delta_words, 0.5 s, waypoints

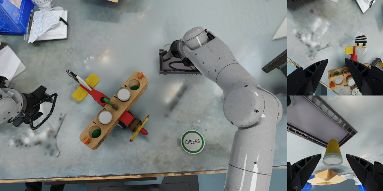R 113 905 546, -28 87 41, -82 0 -57, 72. L -346 789 243, 10 96 24, 59 -26 77, 59. Camera 1026, 0 94 34, 100 0 0

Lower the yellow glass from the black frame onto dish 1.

R down 2 away 2 tipaway 0 close 40 L right 0 tipaway 0 open 1
